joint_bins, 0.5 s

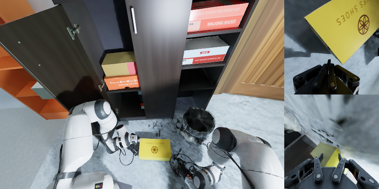R joints -5 84 10 -124 143 106 -67, 331 -72 53, 60 63 -50, -78 31 -54, 62. L joints 22 64 -14 -131 -11 174 54, 309 267 73, -27 -32 -91, -42 -81 41, 0. Camera 48 2 1218, 64 25 -73, 24 -96 -12

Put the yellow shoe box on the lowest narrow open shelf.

132 129 140 140 132 142 127 177 120 130 122 129 126 132 121 0
